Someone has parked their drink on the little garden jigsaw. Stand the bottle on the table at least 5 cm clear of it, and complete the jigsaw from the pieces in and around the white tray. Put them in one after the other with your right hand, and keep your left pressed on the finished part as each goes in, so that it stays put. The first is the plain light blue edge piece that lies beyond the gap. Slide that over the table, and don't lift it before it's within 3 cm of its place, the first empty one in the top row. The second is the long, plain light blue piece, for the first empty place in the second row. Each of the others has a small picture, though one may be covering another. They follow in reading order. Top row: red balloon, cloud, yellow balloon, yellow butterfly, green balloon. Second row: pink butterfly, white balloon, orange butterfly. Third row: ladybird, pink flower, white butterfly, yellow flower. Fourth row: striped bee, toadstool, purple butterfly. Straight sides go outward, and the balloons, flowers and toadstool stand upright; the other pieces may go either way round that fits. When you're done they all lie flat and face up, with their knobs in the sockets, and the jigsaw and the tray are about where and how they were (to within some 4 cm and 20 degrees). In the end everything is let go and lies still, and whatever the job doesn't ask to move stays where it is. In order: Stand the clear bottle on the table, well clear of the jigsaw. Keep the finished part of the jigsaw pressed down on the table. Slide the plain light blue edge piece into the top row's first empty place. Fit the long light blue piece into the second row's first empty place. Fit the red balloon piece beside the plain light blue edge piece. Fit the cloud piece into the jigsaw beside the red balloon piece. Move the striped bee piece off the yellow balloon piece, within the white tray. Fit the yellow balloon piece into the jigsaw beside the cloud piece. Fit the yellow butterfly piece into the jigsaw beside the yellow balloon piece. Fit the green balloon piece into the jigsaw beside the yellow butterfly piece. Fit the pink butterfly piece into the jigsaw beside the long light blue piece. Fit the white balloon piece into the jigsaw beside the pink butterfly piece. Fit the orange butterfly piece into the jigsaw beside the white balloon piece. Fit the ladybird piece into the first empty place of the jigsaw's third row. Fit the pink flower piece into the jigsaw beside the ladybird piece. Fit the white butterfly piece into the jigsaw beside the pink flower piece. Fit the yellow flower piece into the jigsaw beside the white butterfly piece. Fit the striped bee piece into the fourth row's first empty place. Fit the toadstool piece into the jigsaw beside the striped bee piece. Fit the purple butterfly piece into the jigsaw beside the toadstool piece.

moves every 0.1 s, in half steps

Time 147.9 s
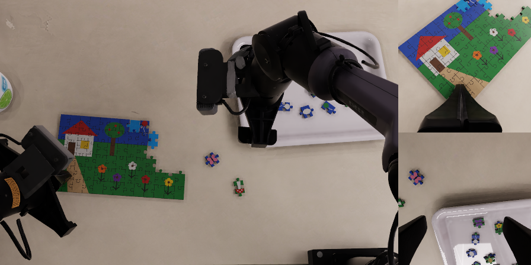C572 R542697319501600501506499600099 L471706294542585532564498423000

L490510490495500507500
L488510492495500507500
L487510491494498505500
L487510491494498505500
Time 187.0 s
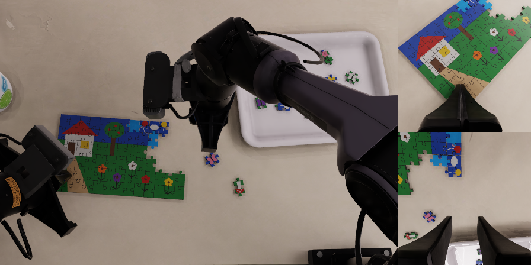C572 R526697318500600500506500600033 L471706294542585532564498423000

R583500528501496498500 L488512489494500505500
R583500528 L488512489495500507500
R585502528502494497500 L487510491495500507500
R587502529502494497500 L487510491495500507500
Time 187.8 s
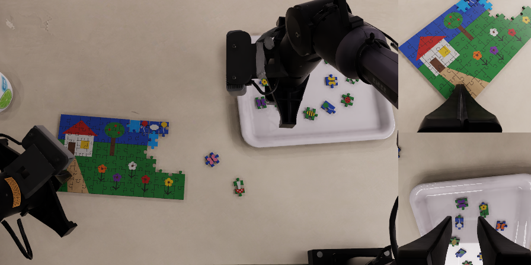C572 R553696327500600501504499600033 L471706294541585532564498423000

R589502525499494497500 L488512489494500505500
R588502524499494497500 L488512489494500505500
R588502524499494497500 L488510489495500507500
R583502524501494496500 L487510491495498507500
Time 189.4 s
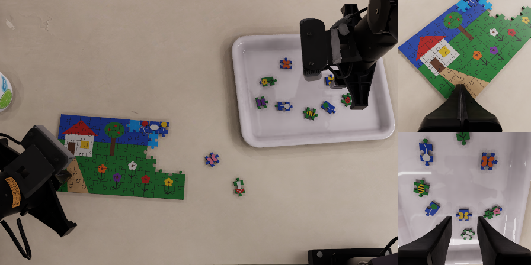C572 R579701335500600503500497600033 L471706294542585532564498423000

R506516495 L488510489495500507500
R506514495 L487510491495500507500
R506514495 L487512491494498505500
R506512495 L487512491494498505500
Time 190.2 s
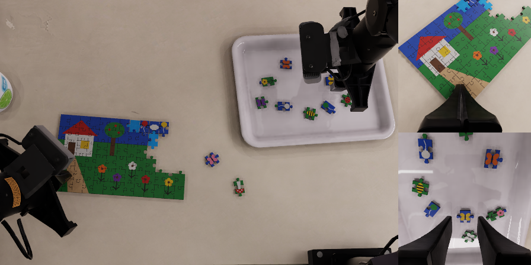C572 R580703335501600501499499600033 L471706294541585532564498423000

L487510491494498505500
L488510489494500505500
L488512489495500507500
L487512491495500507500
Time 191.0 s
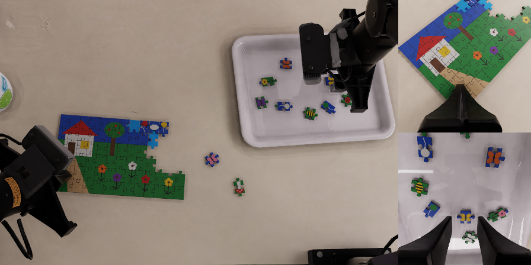C572 R580704335501600501499499600033 L471706294541585532564498423000

R502520501 L487510491494500505500
R502518501 L488510489494500505500
R502516501 L488510489495500507500
R500512500 L488512489495500507500
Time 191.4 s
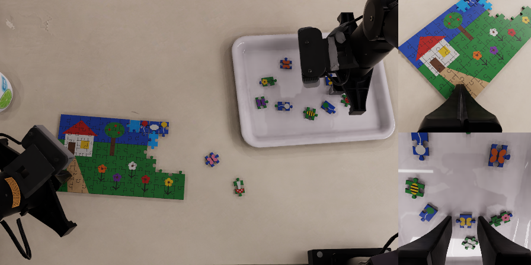C572 R581707335501600501499499600033 L471706294542585532564498423000

R500506500 L487512491495498507500
R500506500501500498484 L487510491495498507500
R499506502501500498484 L487510491495498507500
R498506499500500500492 L487510491494500505500
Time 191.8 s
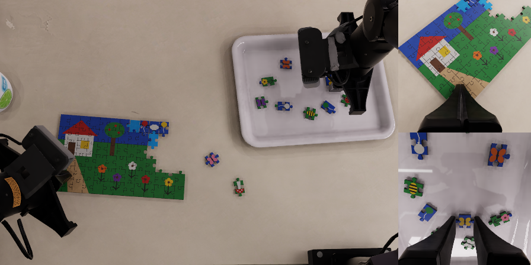C572 R581707335501600501498499600023 L471706294541585532564498423000

R498504499500500500495 L487510491494498505500
R498504499500500500495 L488510489494500505500
R498504499500500500495 L488510489495500507500
R498496499500500500505 L487512491495500507500
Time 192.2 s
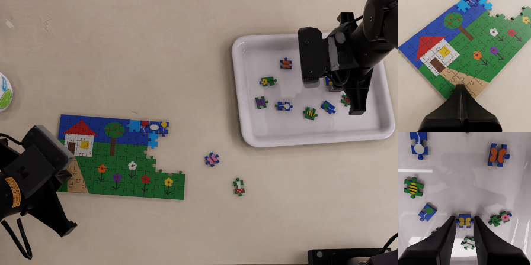C572 R581707335501600501498499600023 L471706294541585532564498423000

R498486499 L487512491495500507500
R498470499 L487510491494500505500
R500454500 L487510491494500505500
R488436496500516500500 L488510489494500505500
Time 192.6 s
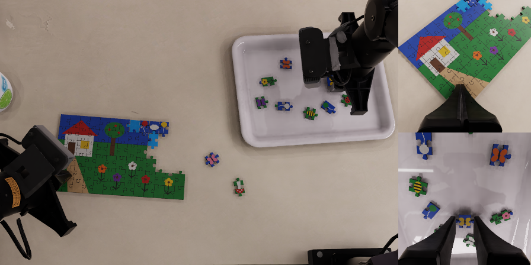C572 R581705334501600500499500600023 L471706294542585532564498423000

R475426497502530501500 L488510489495500507500
R449442494503542502500 L488510489495500507500
R428460489503544502500 L487510491495500507500
R441474491503532502500 L487510491495498507500
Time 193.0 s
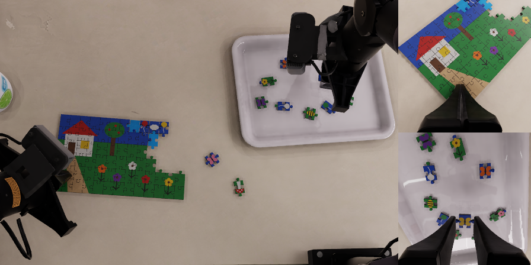C572 R573699333502600501519499598023 L471706294542585532564498423000

R438482484502534504500 L487512491495498507500
R430484478502536504500 L487512491495500507500
R441484483502532504500 L487510491494500505500
R433482485502534504500 L487510491494500505500
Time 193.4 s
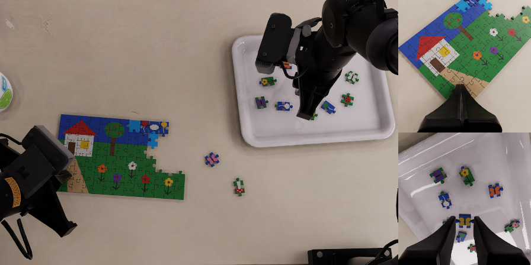C572 R564699329503600500535499594023 L471706294541585532564498423000

R427482483502538504500 L488510489494500505500
R437482486502532504500 L488510489495500507500
R433482485504534505500 L488510489495500507500
R425482482503538507500 L487510491495498507500
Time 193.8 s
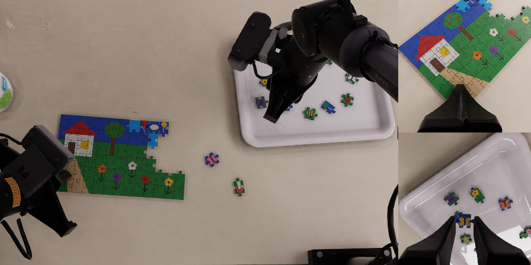C572 R554699326503600500551498586023 L471706294541585532564498423000

R438482484503532507500 L487510491494498505500
R432482482501534506500 L487512491494498505500
R423482481501538506500 L487512491494500505500
R434480486502534504500 L488510489495500507500
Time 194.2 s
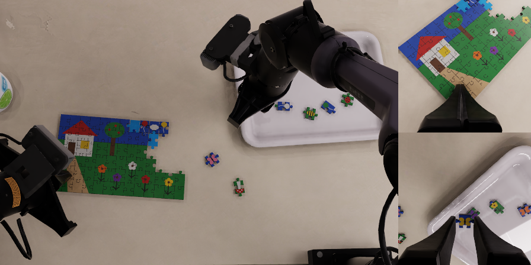C572 R544699323503600500566498575023 L471706294542585532564498423000

R429480487501536506500 L488510489495500507500
R421484484501538506500 L487510491495500507500
R436486487501532506500 L487510491494498505500
R431486484499534504500 L487510491494498505500
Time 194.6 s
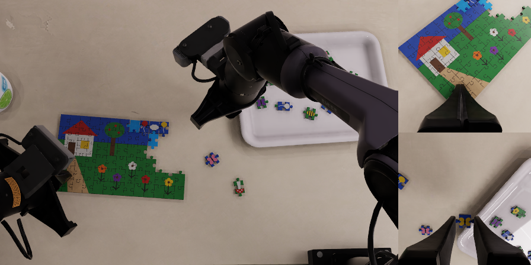C572 R534698320503600501578497563023 L471706294541585532564498423000

R423486481499538504500 L488510489495500507500
R437486486499532504500 L488512489495500507500
R429486483499534504500 L487512491495500507500
R422486480497538505500 L487510491494500505500
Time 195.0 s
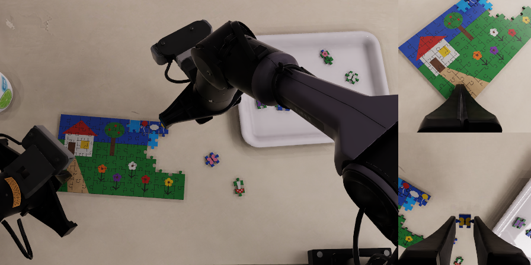C572 R524698317503600501588497548023 L471706294541585532564498423000

R435486484498532503500 L487510491494500505500
R430484481499534504500 L488510489494500505500
R432484479499534504500 L488510489495500507500
R438484484499532504500 L487510491495500507500
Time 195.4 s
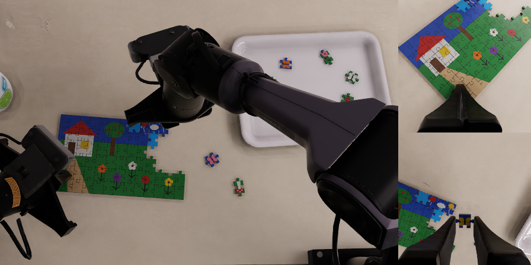C572 R513698314502600501595497531023 L471706294542585532564498423000

R448498484497536505500 L487510491495498507500
R458508488497538505500 L487510491495498507500
R468506490498532503500 L487512491495500507500
R479506495499528504500 L487512491494500505500
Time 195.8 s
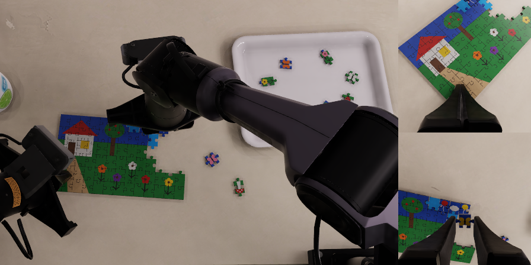C572 R509701312503600500599497513023 L471706294541585532564498423000

R487506501499526504500 L487510491494500505500
R491506506501524506500 L488510489494500505500
R495508504499524504500 L488510489495500507500
R496502502499518504500 L488510489495500507500
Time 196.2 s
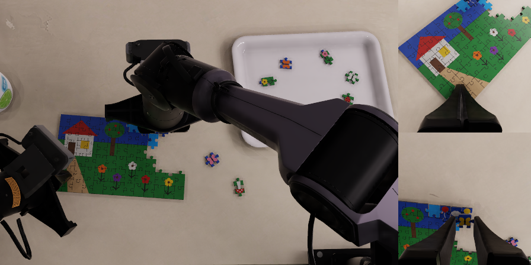C572 R508704312502600500600498502023 L471706294542585532564498423000

R502502501498516503500 L487510491495498507500
R503502502498516503500 L487510491494498505500
R507504505498518503500 L487512491494498505500
R505502503499514502500 L487512491495500507500
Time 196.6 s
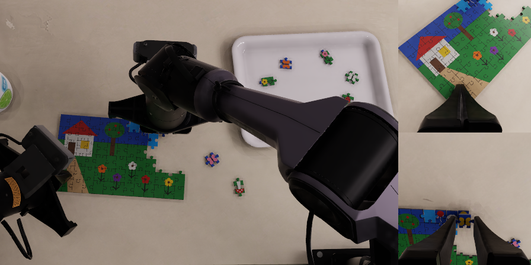C572 R509705313502600500600498495023 L471706294541585532564498423000

R501498503501510503500 L488510489495500507500
R497494501501506503500 L488510489495500507500
R497492501 L487510491494500505500
R497492501 L487510491494500505500
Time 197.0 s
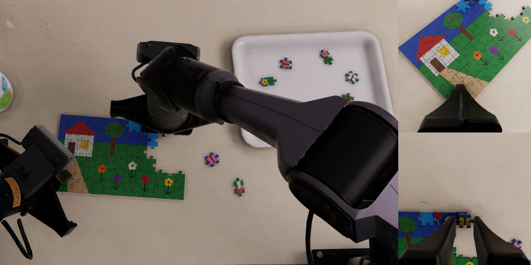C572 R510706313502600500600498493023 L471706294541585532564498423000

R496490502 L488510489494500505500
R496490502 L488510489495500507500
R497492501 L487512491495500507500
R496492502 L487512491495498507500
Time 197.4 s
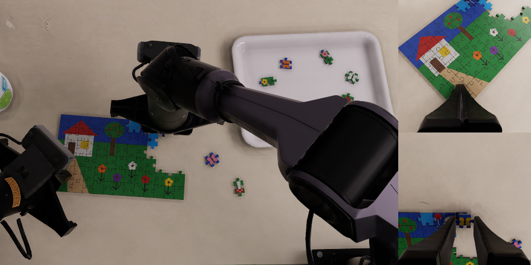C572 R510706313502600500600498492023 L471706294542585532564498423000

R496492502 L487510491495498507500
R496492502 L487510491495500507500
R496494502 L487510491494500505500
R496496502 L487510491494500505500
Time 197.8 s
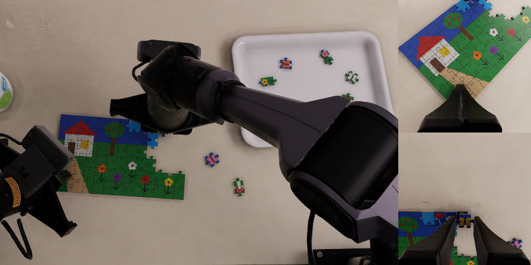C572 R509705313501600500600499492023 L471706294541585532564498423000

R499496502 L488510489494500505500
L488510489495500507500
L488510489495500507500
L487512491495498507500
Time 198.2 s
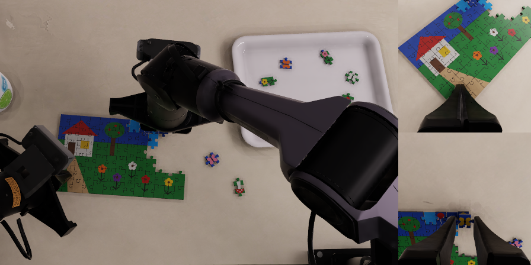C572 R509705313501600501600499492023 L471706294541585532564498423000

L487512491495498507500
L487510491494498505500
L487510491494498505500
L487510491494498505500
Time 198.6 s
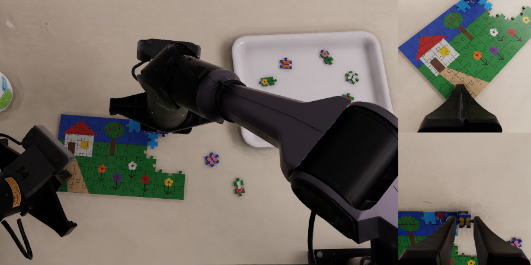C572 R509705313501600500600499492023 L471706294541585532564498423000

L488510489495500507500
L488510489495500507500
R504504498 L487510491494500505500
R508506496 L487512491494500505500
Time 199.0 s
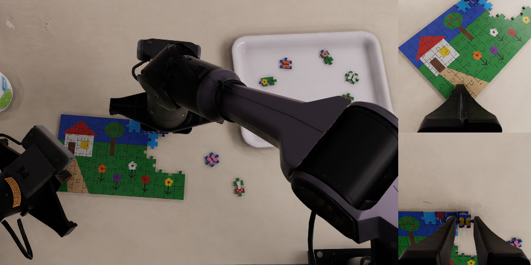C572 R509705313501600500600499492023 L471706294541585532564498423000

R511508495 L488512489494500505500
R517512493 L488510489495500507500
R519514494 L488510489495500507500
R515512496 L487510491495500507500
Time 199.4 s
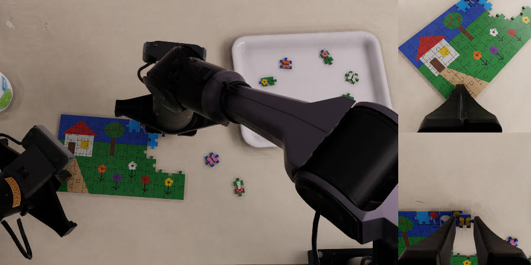C572 R512706312502600500600498491023 L471706294541585532564498423000

R509510497 L487510491494498505500
R505508496 L487510491494498505500
R502506497 L488510489495500507500
R502506497 L488510489495500507500
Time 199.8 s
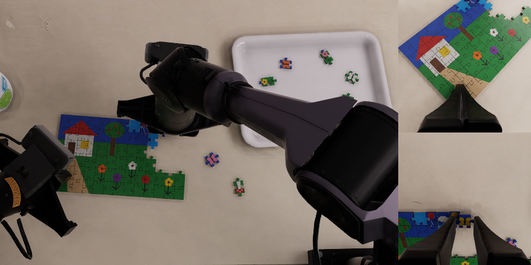C572 R512706312501600500600499491023 L471706294541585532564498423000

R504506498 L487512491495500507500
R502506497 L487512491494500505500
R501504498 L487510491494500505500
L488510489494500505500
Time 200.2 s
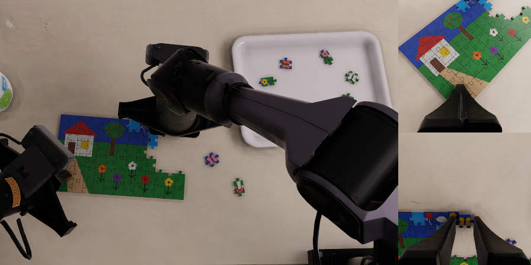C572 R512707312501600500600499491023 L471706294542585532564498423000

L488510489495500507500
L488510489495500507500
L487510491495500507500
L487510491495498507500
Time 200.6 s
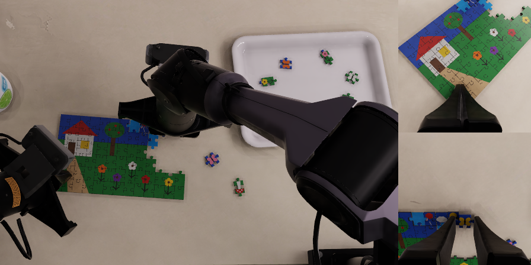C572 R512707312501600500600499491023 L471706294541585532564498423000

L487512491495498507500
R501500498500500500514 L487512491495500507500
R501500498500500500505 L487510491494500505500
L487510491494500505500
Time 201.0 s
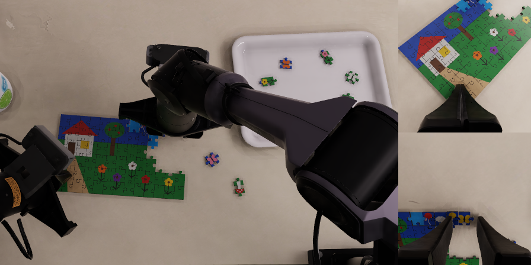C572 R513707312501600500600499491030 L471706294541585532564498423000

L488510489494500505500
L488510489495500507500
L488510489495500507500
L487510491495498507500
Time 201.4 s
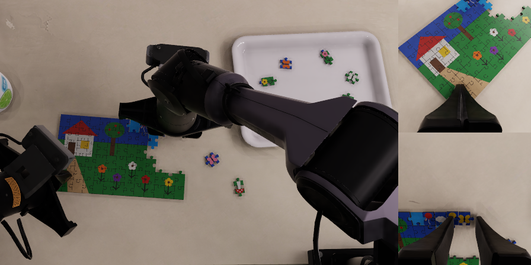C572 R513707312501600500600499491028 L471706294541585532564498423000

R500484500 L487512491494498505500
R500468500 L487512491494498505500
R518448503498486499500 L488510489494500505500
R535436505498472499500 L488510489495500507500
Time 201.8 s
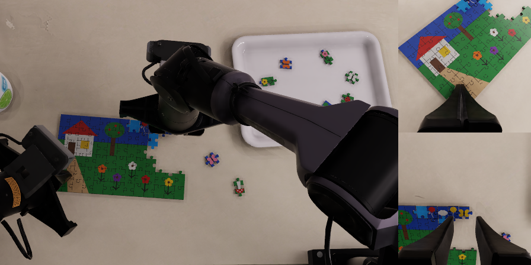C572 R513701312500600501600500495028 L471706294541585532564498423000

R560452512499466497492 L488510489495500507500
R579476513499466497493 L487510491495500507500
R591498512498470496500 L487510491494500505500
R565504508498480496500 L487510491494500505500
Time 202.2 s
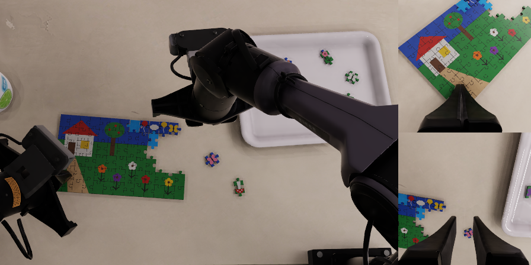C572 R526697314501600499599499513022 L471706294541585532564498423000

R561502511499480497500 L488510489494500505500
R566500514501476498500 L488510489495500507500
R582500515503472499500 L488512489495500507500
R561500513503478499500 L487512491495500507500
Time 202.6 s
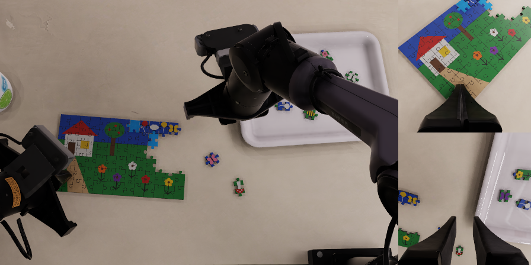C572 R536697315501600499597500524022 L471706294541585532564498423000

R563502514502478497500 L487510491495498507500
R572500516502476497500 L487510491495498507500
R586502516502472497500 L487510491495500507500
R566502514502478497500 L487510491494500505500
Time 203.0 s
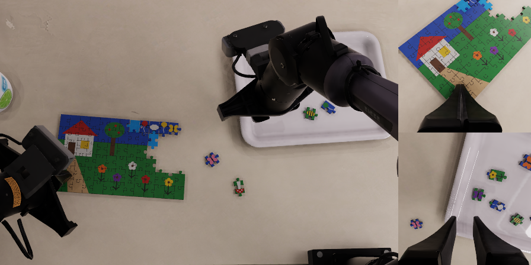C572 R548697317500600499593500536022 L471706294541585532564498423000

R566500514502476497500 L487510491494500505500
R573500514502474497500 L488510489494500505500
R586500516502470497500 L488510489495500507500
R567500512499478497500 L488512489495500507500
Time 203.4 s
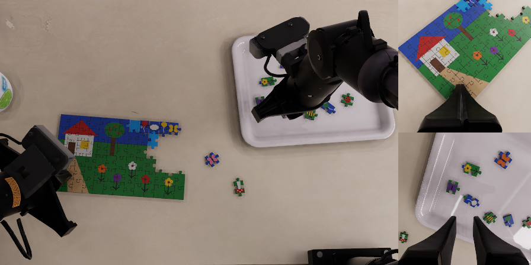C572 R559697319500600500588500547022 L471706294541585532564498423000

R567500512499476497500 L487512491495498507500
R571500513501476496500 L487510491494498505500
R574500512501474496500 L487510491494498505500
R562502509501478496500 L487510491494500505500
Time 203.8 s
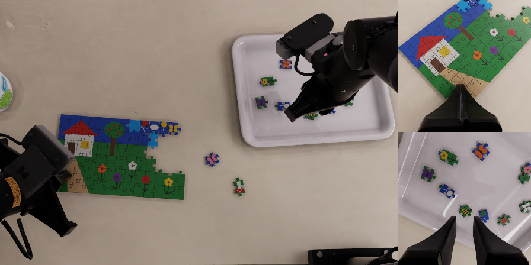C572 R570697321500600500582500557022 L471706294541585532564498423000

R551510506499474497500 L488510489495500507500
R541516504499474497500 L488510489495500507500
R535520505499474497500 L487510491495500507500
R529522503498478496500 L487510491494500505500
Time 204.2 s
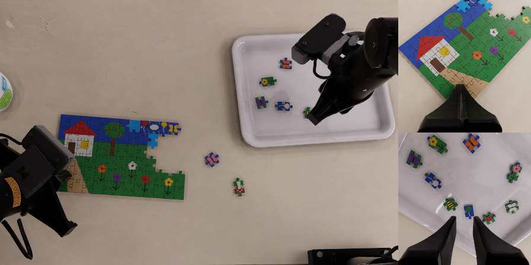C572 R576697322500600502574499568022 L471706294541585532564498423000

R520520499497486498500 L487512491494500505500
R512520496497488498500 L488512489494500505500
R508524496497488498500 L488510489495500507500
R507528497497486498500 L488510489495500507500
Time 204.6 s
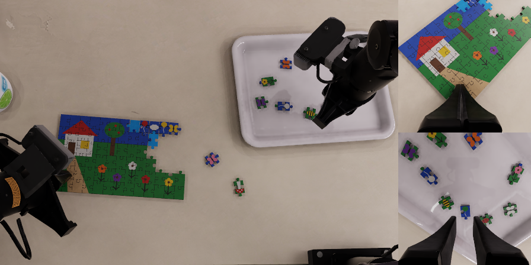C572 R577699323500600502569498573022 L471706294542585532564498423000

R507528497497484498500 L487510491495498507500
R505528496497484498500 L487510491495498507500
R505520496497490498500 L487510491494498505500
R505516496497494498500 L487510491494500505500
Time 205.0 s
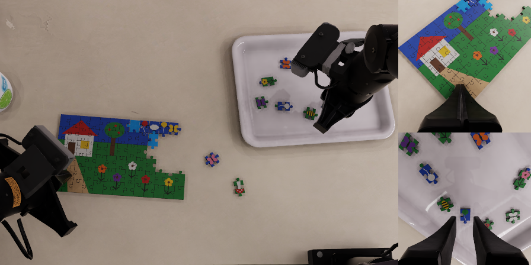C572 R577702323500600502564498577022 L471706294541585532564498423000

R505512496 L487512491494500505500
R505510496 L488512489495500507500
R505510496 L488510489495500507500
R505510496 L487510491495498507500
